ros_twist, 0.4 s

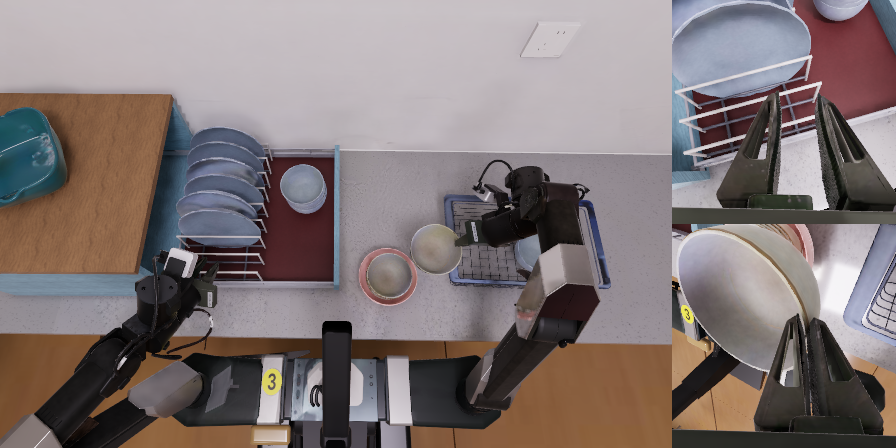R 291 -272 237, 4 46 -89, 12 -88 -46, 2. L 222 253 271, 80 -24 -55, -29 -96 0, 20. Camera 5 -1 1025, 38 0 -92, 1 -100 1

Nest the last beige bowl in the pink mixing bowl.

right_twist: {linear: {x: -0.018, y: 0.176, z: -0.170}, angular: {x: -0.04, y: 0.25, z: 0.58}}
right_gripper: {position: 0.000}
left_twist: {linear: {x: 0.000, y: 0.000, z: 0.000}, angular: {x: 0.00, y: 0.00, z: 0.00}}
left_gripper: {position: 0.020}
